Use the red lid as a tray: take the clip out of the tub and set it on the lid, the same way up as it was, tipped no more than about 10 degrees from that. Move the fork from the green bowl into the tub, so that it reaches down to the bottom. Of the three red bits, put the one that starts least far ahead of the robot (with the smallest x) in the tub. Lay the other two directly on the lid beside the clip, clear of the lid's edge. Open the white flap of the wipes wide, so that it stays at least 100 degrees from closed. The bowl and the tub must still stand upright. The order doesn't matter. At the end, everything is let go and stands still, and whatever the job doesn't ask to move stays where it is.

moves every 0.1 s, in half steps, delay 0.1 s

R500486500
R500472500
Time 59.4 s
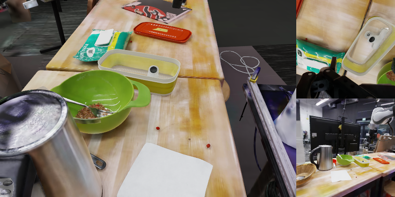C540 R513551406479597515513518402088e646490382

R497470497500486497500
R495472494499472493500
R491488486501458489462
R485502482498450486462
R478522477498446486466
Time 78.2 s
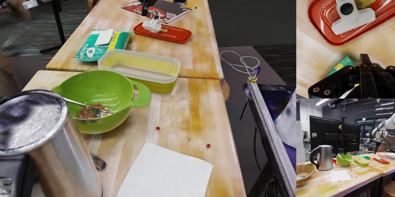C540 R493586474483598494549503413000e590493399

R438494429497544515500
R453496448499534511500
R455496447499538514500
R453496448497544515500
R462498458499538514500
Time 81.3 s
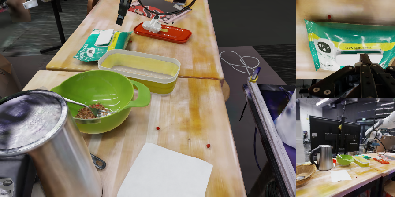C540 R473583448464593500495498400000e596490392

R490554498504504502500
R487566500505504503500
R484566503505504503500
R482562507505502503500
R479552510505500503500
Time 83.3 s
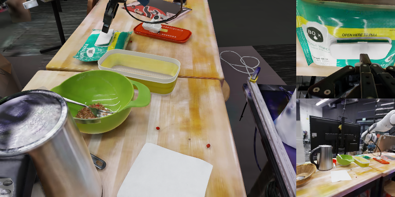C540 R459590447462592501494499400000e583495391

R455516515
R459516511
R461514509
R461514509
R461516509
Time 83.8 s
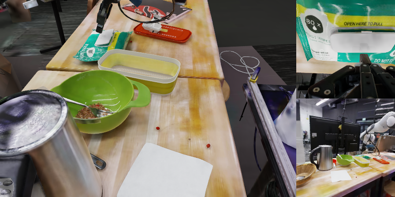C540 R454590448462593502494500400000e578498392

R461516509
R467516507
R472516508
R477514507
R481514505
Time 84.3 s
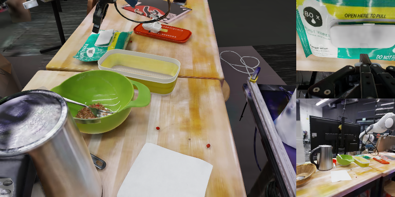C540 R451591449462593502494500400000e576499392

R483512504
R483514504
R483514504
R484514506
R484514506
R484514506
R483514504
R483514504
R485512504
R488510505
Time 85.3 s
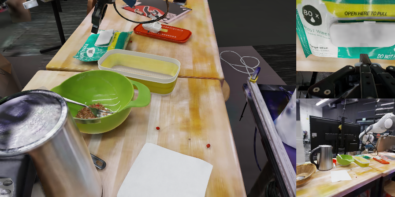C540 R450592449463593502493499400000e575500392

R494504502
hold
hold
hold
hold
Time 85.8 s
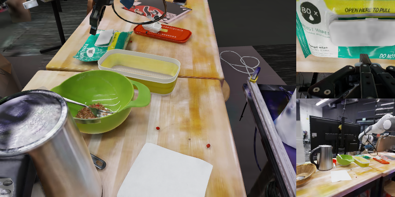C540 R448593449463593502492499400000e574501392

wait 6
R514488498
R526478497
R549468493
R575462489
R601470486
R619480483
R599492481
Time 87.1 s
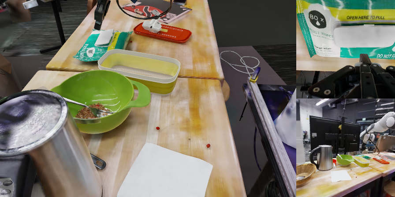C540 R455588450463593503492500400000e579498392

R594502481
R584508482
R566510486504498505500
R551522489504498505500
R536528490505498506500
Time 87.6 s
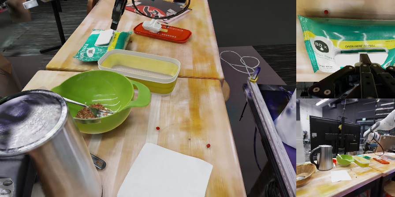C540 R468588448465594501492498400000e590492392

R526532494505498506500
R517532496505496506500
R512526495505496506500
R505522496505496506500
R502518496504496507500
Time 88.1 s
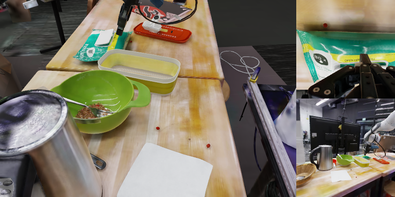C540 R472593448466594502491498400000e592491392

R497518497504496507500
R496522498504496507500
R494524500504496507500
R494522500504496507500
R494516500504498507500
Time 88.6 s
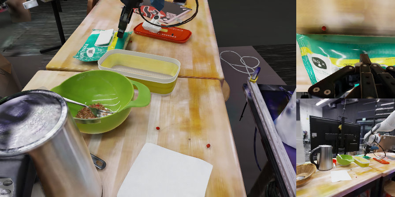C540 R473595447465594501492498400000e591491392

R496512501504498507500
R496508501504498507500
R496508501502498506500
R496508501504498505500
R496508501504498505500
R496508501504498505500
R496508501504498505500
R496508501504498505500
R497508500504498505500
R498506501
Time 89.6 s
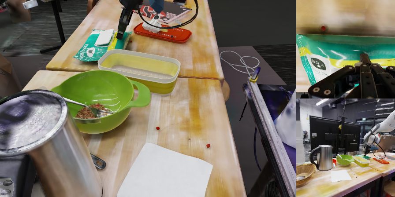C540 R472596447464593502492499400000e591492392

hold
hold
R503498503
hold
hold
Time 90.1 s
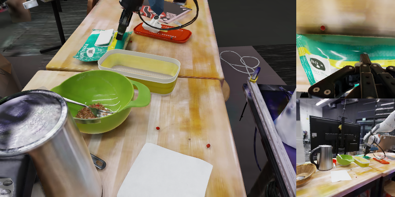C540 R472597447464593503493500400000e590492392

hold
hold
R494498500
R487498500
R480498501
R473498505
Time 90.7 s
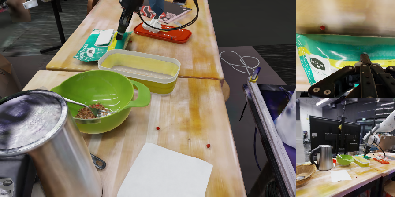C540 R471597447463593503493500400000e590492392

R468496506
R464496507
R467492507
R468490506
R470486505
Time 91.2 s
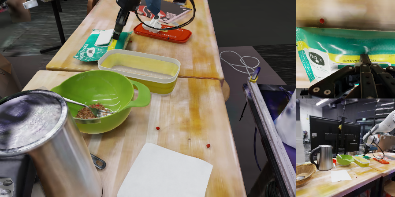C540 R468596447462593503493501400000e588493392

R473486502
R467482501
R463480500
R453482500496500495500
R444484502496502495500
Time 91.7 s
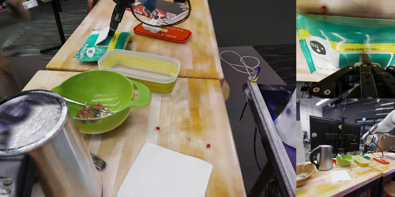C540 R465593448461592504494502400000e587493392

R439492502495502494500
R440498501495504494500
R443504501495504494500
R459506501495504494500
R464506501493504495500
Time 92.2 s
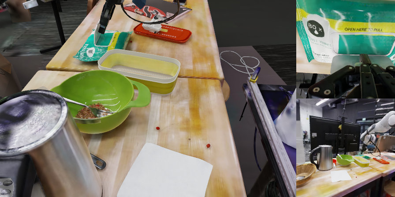C540 R457591448461592504495502400000e581496391

R470504502493504495500
R473504502493504495500
R473504502493504495500
R473504502493504495500
R473504502493504495500
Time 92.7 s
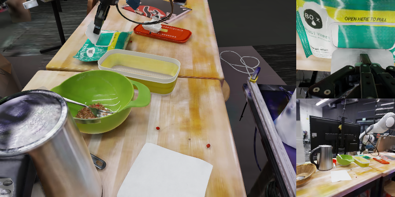C540 R452592449460592504495502400000e577499391

R479504502493504495500
R484504500493504495500
R490504501492504494500
R493504498492504494500
R494502500492504494500
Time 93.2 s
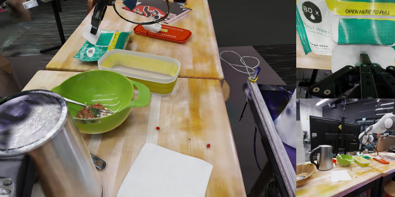C540 R449592449460592504495503400000e575500392

R494502500493504495500
R494504500493504495500
R496504498493504495500
R496504498493504495500
R496504498493504495500
R494504500493504495500
R494504500493504495500
R496502501495504494500
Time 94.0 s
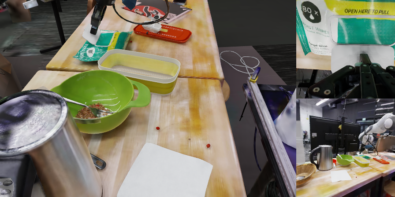C540 R449592449461592504495502400000e575500392

R497502500496504495500
R497502500496502495500
hold
hold
hold
hold
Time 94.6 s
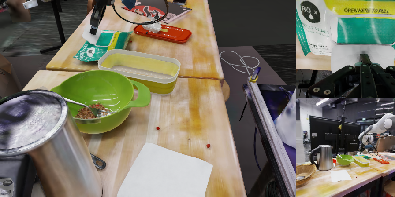C540 R449592449461592503494501400000e574501392

hold
hold
hold
hold
hold
